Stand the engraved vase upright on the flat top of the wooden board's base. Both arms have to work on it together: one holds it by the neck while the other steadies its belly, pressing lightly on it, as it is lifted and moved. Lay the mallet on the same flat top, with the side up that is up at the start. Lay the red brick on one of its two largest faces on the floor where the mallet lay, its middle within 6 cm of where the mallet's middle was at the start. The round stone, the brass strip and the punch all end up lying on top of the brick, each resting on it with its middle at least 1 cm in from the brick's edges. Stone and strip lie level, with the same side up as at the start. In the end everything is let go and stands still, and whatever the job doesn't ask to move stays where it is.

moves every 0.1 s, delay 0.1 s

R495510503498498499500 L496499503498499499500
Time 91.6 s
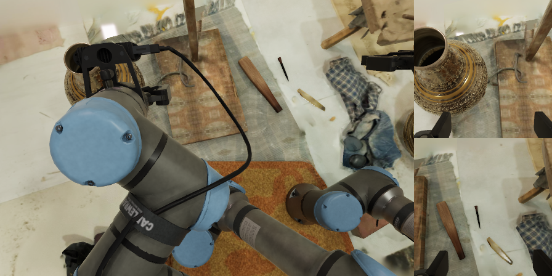C580 R613629319492588548598498519088 L473628291492588547598499518088

R489521506497497499500 L493499507496499498500
R478542512493494497500 L485497515491497496488
R471555516491492497500 L479497520487496495488
R466565519489490496493 L474496525485495493479
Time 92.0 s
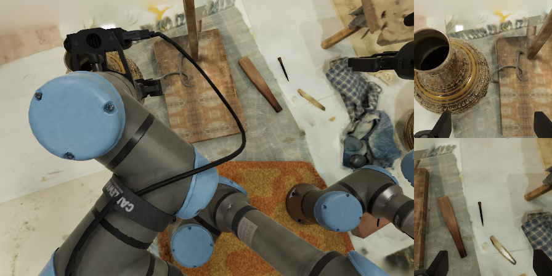C580 R608638321492590542597497524088 L470627295494591541598497521081

R466565519489490496493 L474496525485495493491
R465565518489490495491 L475495525485494493482
R465565518489491496500 L475495525484494494491
R466566518489491496495 L475496524485495494482
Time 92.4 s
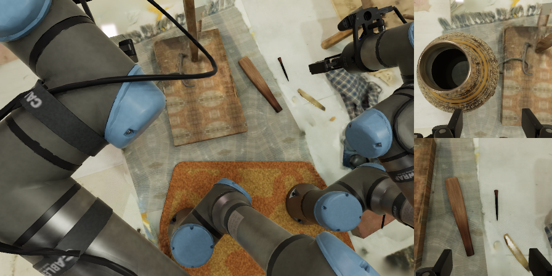C580 R595662328493596528593496536080 L460626304501598522596493529062

R466566519489491496500 L475496524485495493490
R466566519489490496495 L481497518489496495488
R466565519489490496500 L486498514492497496500
R466563519490490496494 L494499506496499499500
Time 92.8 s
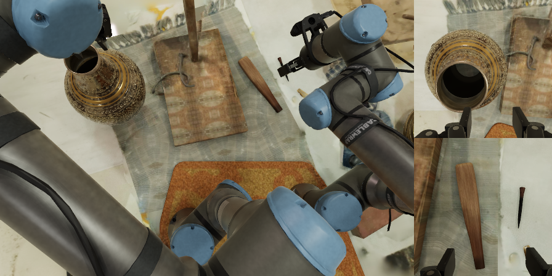C580 R583687335495599514588498547075 L452624312507600505593491535046

R466563519490490496500 L497499503
R473550515492492497495
R480537511494494498500
R490517505497498499500
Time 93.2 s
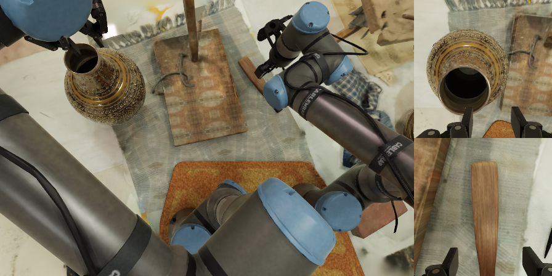C580 R572708341499600502582500557069 L451624313508600503593492536045

R495507503
hold
hold
hold
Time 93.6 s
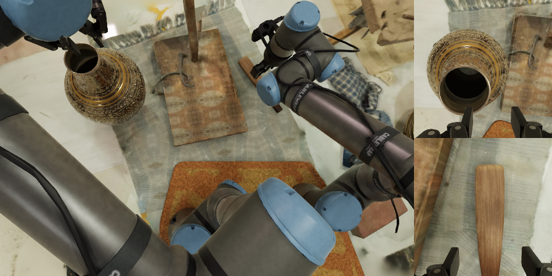C580 R570711342500600500581500558068 L451624313508600503593492536045

hold
R500506500
R501513500
R502528499
R503538499
R503541499
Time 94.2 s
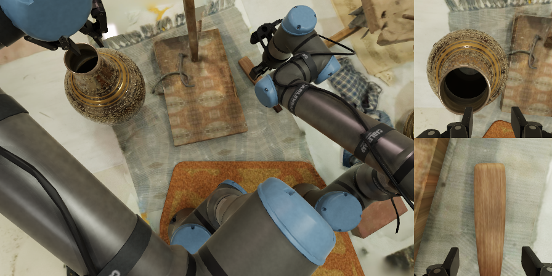C580 R570717342500600500581500558068 L451624313508600503593492536045

R502537499
R501528499
R501521499
R500511499
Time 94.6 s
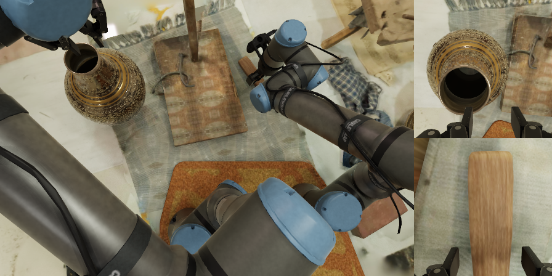C580 R571729342500600500581500558068 L451624313508600503593492536045

R500507499
R500503500500500500460
R500503500500500500460
R500502499500500500460
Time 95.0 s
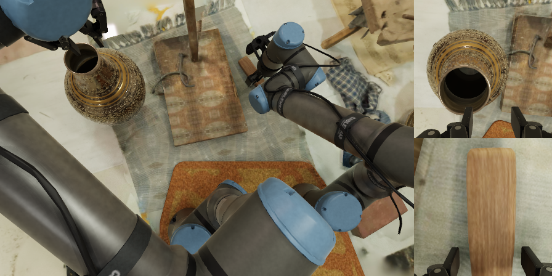C580 R571732342500600500581500558060 L451624313508600503593492536045

R500501499500500500460
R501501499500500500460
R501501499500500499460
R501501499500500499460
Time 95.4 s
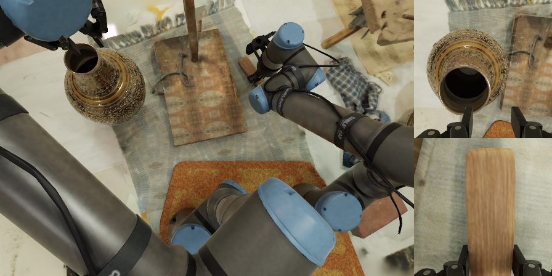C580 R571732342500600500582500558045 L451624313508600503593492536045

hold
hold
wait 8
R501494499
R501486499
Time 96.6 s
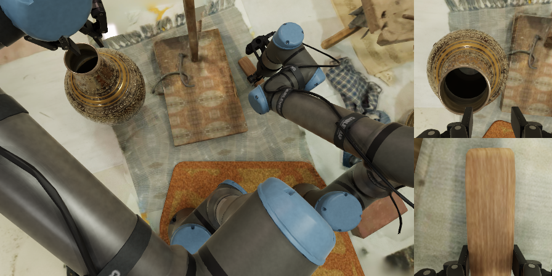C580 R571732342500600500582500558045 L451624313508600503593492536045

R499469500
R499458500
R492455499500502501490
R486460497500504501490
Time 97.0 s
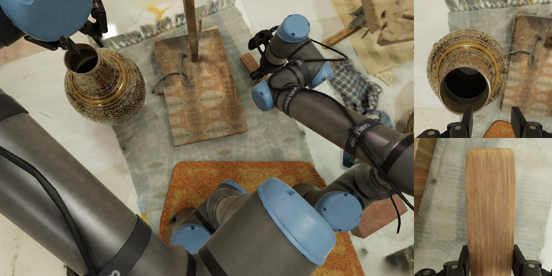C580 R571721341501600499582500558045 L451624313508600503593492536045

R469471493500508500490
R459479489501510500490
R445490485501514500490
R440495483501516500490
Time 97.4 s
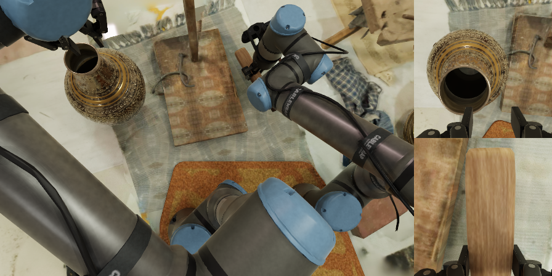C580 R560711338500600500587500549045 L451624313508600503593492536045

R438501483500516500490
R443505484500515500490
R463516490500510500490
R479525495500505500490
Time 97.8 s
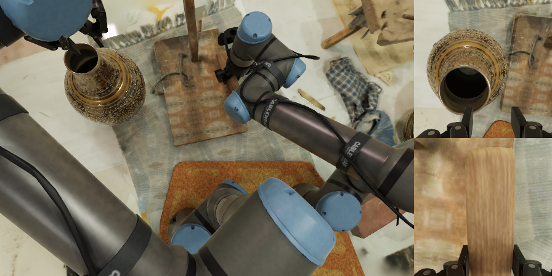C580 R539712332500600500595500531045 L451624313508600503593492536045

R495526499
R498521499
R500512499
R500507500
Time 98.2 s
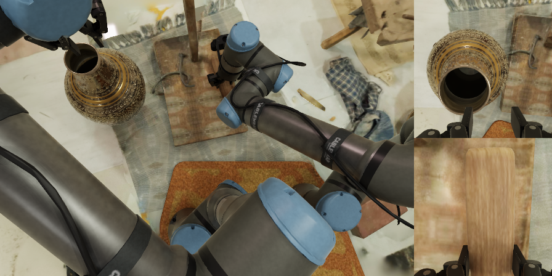C580 R535720332500600500596500528045 L451624313508600503593492536045

R500503500500500500516
R500502500500500500516
R500501499500500500516
R500501499500500500511
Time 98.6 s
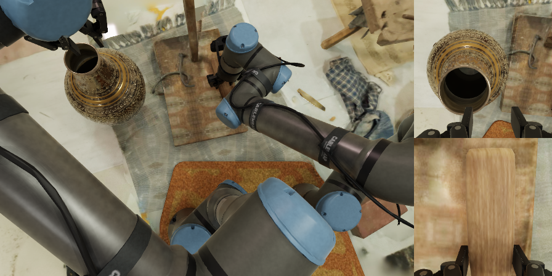C580 R535721332500600500596500528055 L451624313508600503593492536045

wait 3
R500493499
R500485500
R499469500500499501500
R497459500501498502500
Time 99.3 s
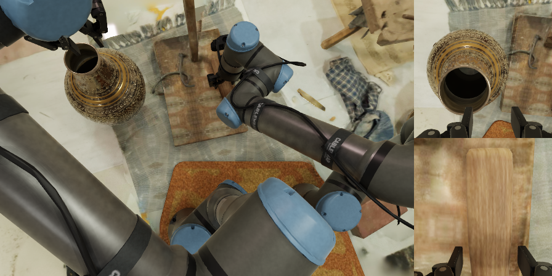C580 R536718331501600499596500528061 L451624313508600503593492536045

R488458499504491506500
R480463497506485509500
R466472494509475515500
R460477492511469518500
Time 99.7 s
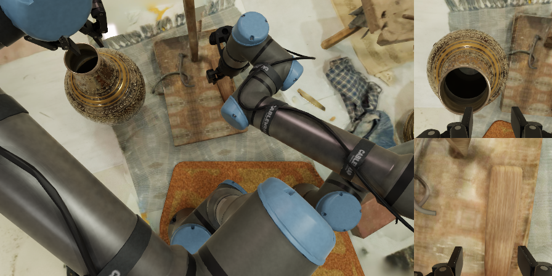C580 R530704331492600504591506541061 L451624313508600503593492536045

R454482491513465521500
R454481491513464521500
R454481491513464521500
R455481491513464521500
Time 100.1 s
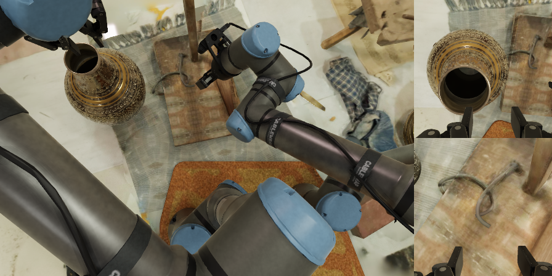C580 R514697327463592509561517577061 L451624313508600503593492536045

R455483490513465521500
R456483490513465521500
R455482490513465521500
R455481491513465521500
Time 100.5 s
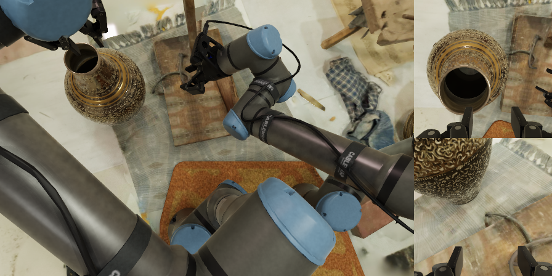C580 R497690323437578500516513598061 L451624313508600503593492536045

R465485493510473516500
R475490495507480511500
R489495498503491505500
R495498500502496502500
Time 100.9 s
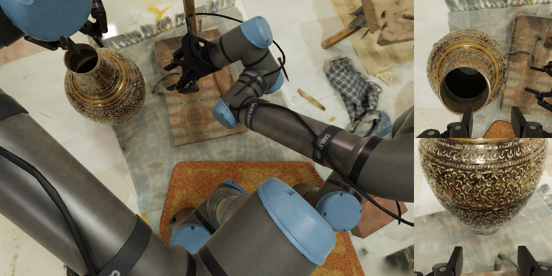C580 R485685321425565486482501598061 L451624313508600503593492536045

hold
hold
hold
hold
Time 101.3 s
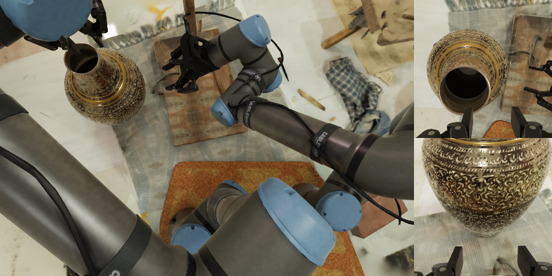C580 R484685321425565485480500598061 L451624313508600503593492536045

R496499499 L499505502500501500500
R492499498 L499511503500502500500
R484499497 L498522505500504500500
R478500497 L497529506500504499500
R475500496 L498529506500503499500
R476500496 L500527504
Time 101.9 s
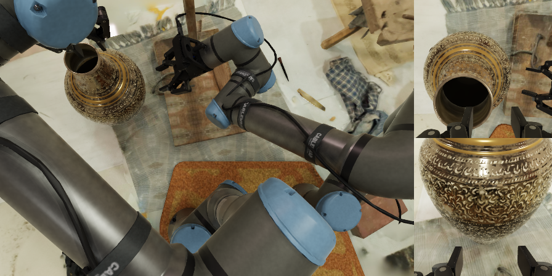C580 R479685319425565485480500598061 L450632314508600503594491532045

R480500497 L501524502
R483500497 L502523501
R488500498 L502516500
R490500498 L502511500
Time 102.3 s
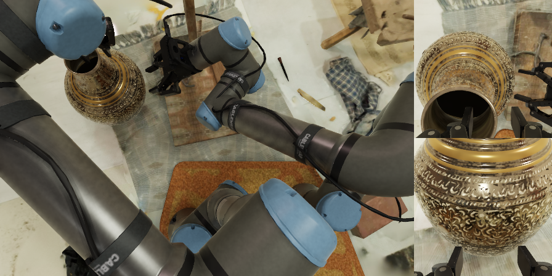C580 R472685318425565485480500598061 L450641315509600502594491532045

R493500500 L501505500501501500460
R494500500 L501503500501501500460
R496500500 L500501500500501500460
R495501499 L500500500500500500473
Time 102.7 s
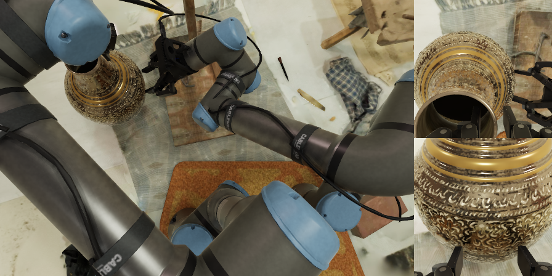C580 R469684318425565485480500598061 L451643315509600503595491531020

R496501500 L500500500500500500488
R497501500 L500500500500500500494
L500500500500500500494
L500500499500500500495
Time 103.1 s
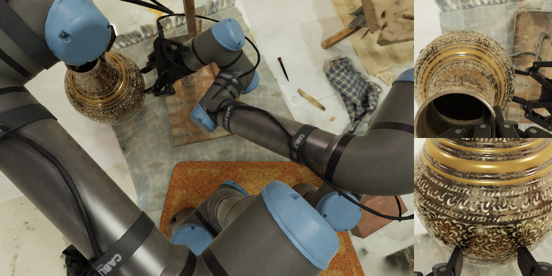C580 R468685317425565485480500598061 L451643315509600503595491531006

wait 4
R499498500 L500498500
R499496500 L500497500
R499491500 L500492500
R500487500 L499486501
R500481500 L499480501
R500479499 L499478501
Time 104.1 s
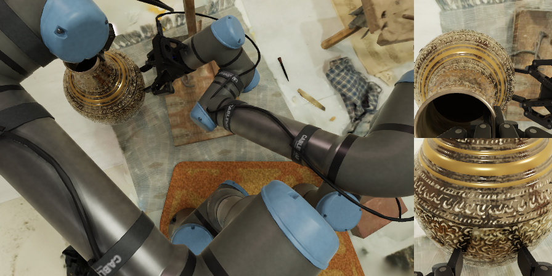C580 R468682317425565485480500598061 L451640315509600502595491531006

R500477499 L499477501
R499478499 L499477501
R501479499 L501478501
R503480499 L503479501
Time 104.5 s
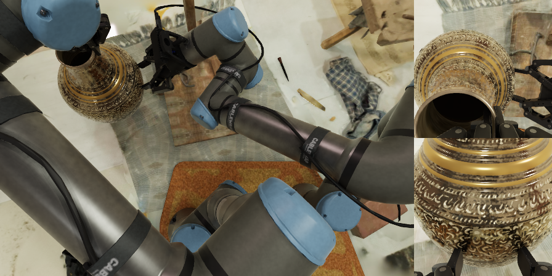C580 R468674317425565485480500598061 L451633315509600502595491531006

R509483499 L509482500
R513485498 L513484500
R520489497 L520489498
R525493495 L524490497
